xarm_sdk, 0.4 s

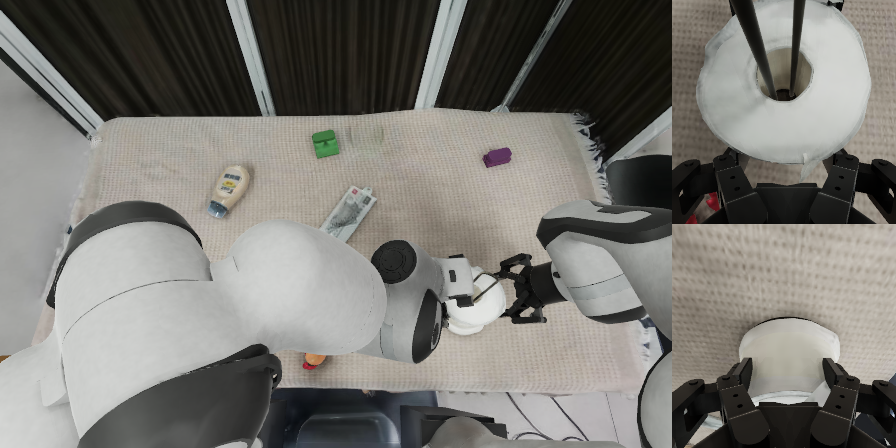R 311 -326 78, -2 49 -87, -100 -8 -2, 63. L 301 -211 68, 4 -42 -91, -100 -9 0, 63. Camera 118 -14 888, 40 4 -92, 4 -100 -3
right.set_servo_cartesian([311.0, -326.1, 78.0, -178.7, 29.5, -85.0])
right.set_gripper_position(626)
left.set_servo_cartesian([301.4, -211.3, 68.2, -179.7, -25.0, -85.0])
left.set_gripper_position(631)

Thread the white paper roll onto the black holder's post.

right.set_servo_cartesian([314.1, -327.7, 75.0, -179.6, 29.9, -84.8])
right.set_gripper_position(630)
left.set_servo_cartesian([306.8, -228.3, 68.2, -180.2, -26.6, -85.1])
left.set_gripper_position(627)
